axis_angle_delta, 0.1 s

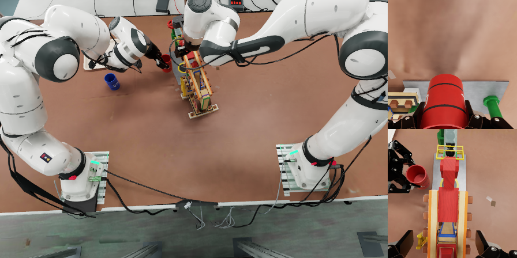R 428 -8 267, 31 7 -95, 30 -95 3, 90. L 539 131 95, 15 -46 -88, 95 32 0, 60. Camera -257 11 1030, 39 -1 -92, -5 -100 -1

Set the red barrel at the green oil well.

right position: 0.0 0.0 0.0; rotation: 0.84 0.53 0.11 0.1; gripper: 9.0
left position: 1.8 -4.0 -1.6; rotation: -0.08 -0.11 0.99 6.0; gripper: 2.0
